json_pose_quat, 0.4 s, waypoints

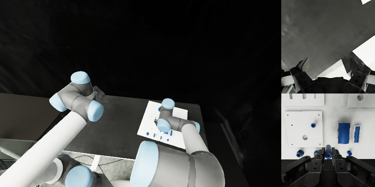R 369 -210 101, 0 0 -100, -27 -96 0, 14. L 335 247 307, 3 0 -100, -68 -74 -2, 85. Camera -127 -43 964, 70 1 -71, 3 -100 3
{"right": {"position": [0.369, -0.210, 0.101], "rotation": [0.001, 0.991, -0.136, 0.000], "gripper": 0.014}, "left": {"position": [0.335, 0.247, 0.307], "rotation": [0.006, -0.932, 0.363, -0.012], "gripper": 0.085}}

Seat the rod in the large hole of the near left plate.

{"right": {"position": [0.408, -0.143, 0.072], "gripper": 0.000}}
